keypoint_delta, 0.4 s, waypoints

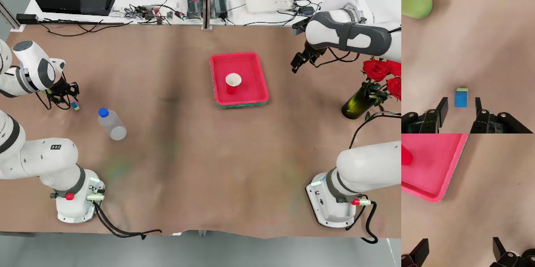R 414 772 673, 0 100 0, 86 0 50, 88. L -634 974 647, 0 100 0, 82 0 57, 42. Camera 1034, -1 90 43, 100 1 0

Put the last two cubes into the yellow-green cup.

R500500500504500502496500498 L500538498504501500494501498
